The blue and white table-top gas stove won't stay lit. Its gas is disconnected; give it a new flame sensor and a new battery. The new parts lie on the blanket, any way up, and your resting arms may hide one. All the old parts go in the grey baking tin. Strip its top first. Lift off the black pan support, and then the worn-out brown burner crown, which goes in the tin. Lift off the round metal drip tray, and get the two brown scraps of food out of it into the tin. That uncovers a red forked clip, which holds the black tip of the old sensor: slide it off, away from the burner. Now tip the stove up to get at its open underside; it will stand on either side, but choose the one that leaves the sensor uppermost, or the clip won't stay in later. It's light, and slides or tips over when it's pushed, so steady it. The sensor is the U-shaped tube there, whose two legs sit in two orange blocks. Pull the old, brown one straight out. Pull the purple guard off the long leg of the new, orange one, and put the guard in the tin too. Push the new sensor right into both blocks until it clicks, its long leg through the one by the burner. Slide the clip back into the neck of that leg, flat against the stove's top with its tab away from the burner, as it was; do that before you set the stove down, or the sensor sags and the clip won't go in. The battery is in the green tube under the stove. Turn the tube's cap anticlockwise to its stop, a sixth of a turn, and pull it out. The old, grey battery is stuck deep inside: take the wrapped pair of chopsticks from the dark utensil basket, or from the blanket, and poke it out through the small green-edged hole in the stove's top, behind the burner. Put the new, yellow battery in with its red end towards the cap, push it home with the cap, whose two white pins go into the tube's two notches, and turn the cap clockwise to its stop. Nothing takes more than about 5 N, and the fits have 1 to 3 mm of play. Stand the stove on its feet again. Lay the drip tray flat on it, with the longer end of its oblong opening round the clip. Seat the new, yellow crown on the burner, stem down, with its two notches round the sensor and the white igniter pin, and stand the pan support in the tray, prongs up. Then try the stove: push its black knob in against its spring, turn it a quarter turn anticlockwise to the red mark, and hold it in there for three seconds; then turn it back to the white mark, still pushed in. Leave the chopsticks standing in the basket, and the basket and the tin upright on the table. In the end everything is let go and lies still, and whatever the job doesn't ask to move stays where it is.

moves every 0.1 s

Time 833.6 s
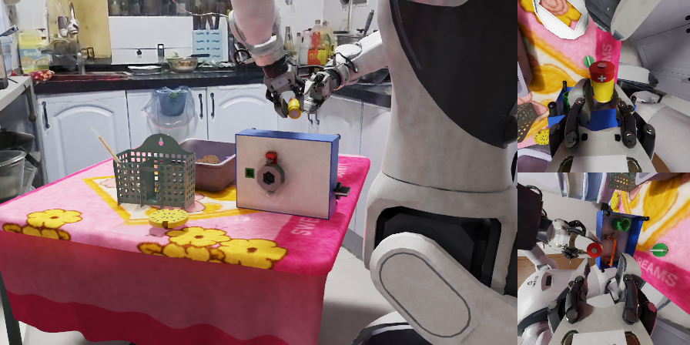C516 R530543558439534428505592539047e634486578 L527548541540586532591466476034e501463449

L502507509501502500490
L502506507
L501506506501501500490
L501505505
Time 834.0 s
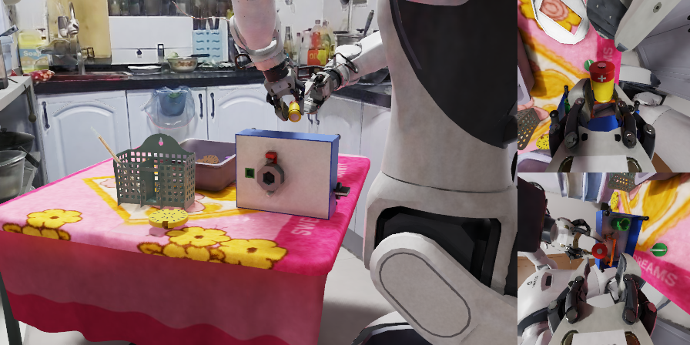C516 R531543558439534428505592539047e634486578 L528551544541585533591467474034e502466452

L501505506501501500490
L502505506501502500490
L501504504
L501502502
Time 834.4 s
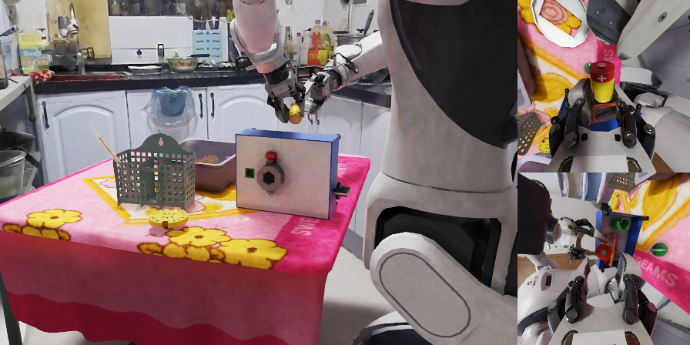C516 R531543558439534428505592539047e634486578 L528552546541585533590467472034e504467453

hold
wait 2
R497502495
R494504491
R494505490500499500500
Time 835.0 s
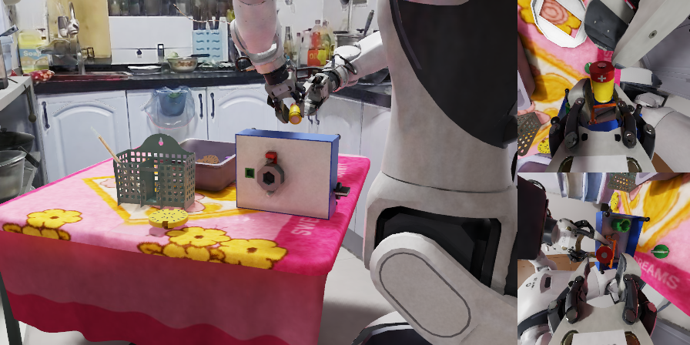C516 R529544556439534428505592539047e633486578 L528552546541585533590467472034e504468454

R497503494
R497502495
R496503495500499500500
R496503494
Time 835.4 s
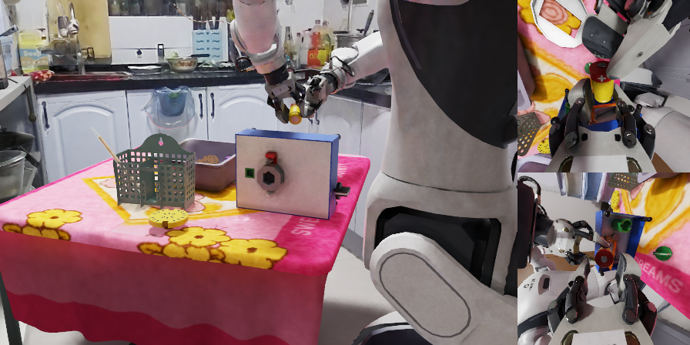C516 R528545553440534428505592539047e631486578 L528552546541585533590467472034e504468454

R496503495
R496502495
R497502494
R499501497499499500460
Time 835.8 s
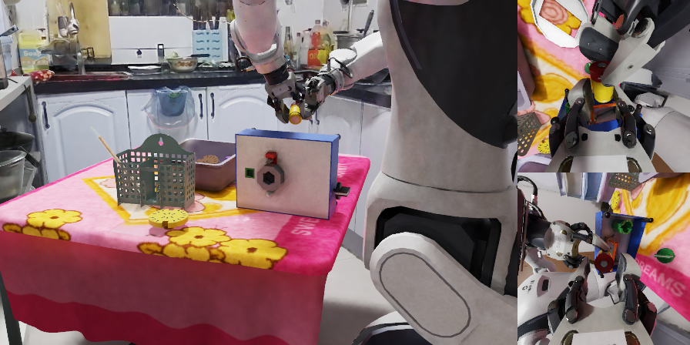C516 R526546552440533427505592539041e630487578 L528552546541585533590467472034e504468454

R500501499499499500460
R499500500500500500466
R499500500501500500467
R499499500500500500467
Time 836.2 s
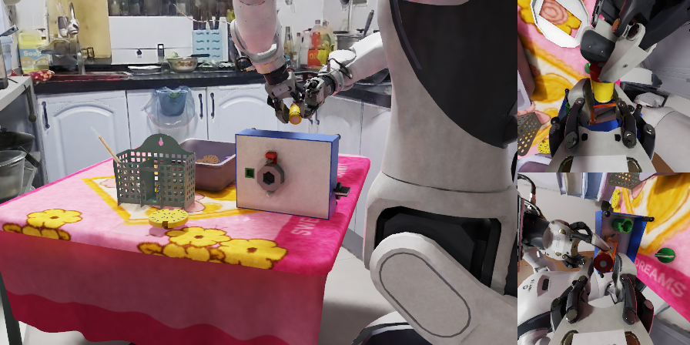C516 R526546552440533427504592538034e629487579 L528552546541585533590467472034e504468454

R499499500500500500467
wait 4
L500500500500500500517
L500500500500500500517
L500499500500500500514
hold
